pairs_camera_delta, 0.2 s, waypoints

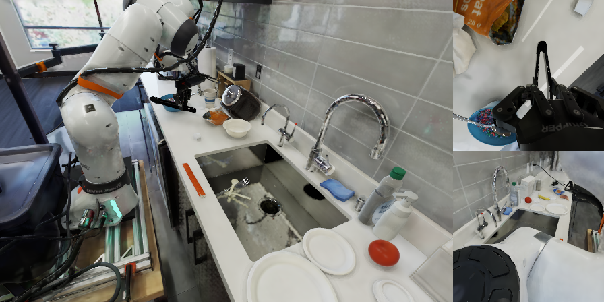R -240 -245 1239, -5 83 56, -48 47 -74, 33. Camera 787, 5 -82 -57

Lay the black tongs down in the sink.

position x=+0 y=-1 z=+2 rotation rx=+0.1 ry=+0.0 rz=+0.1 grip=-33
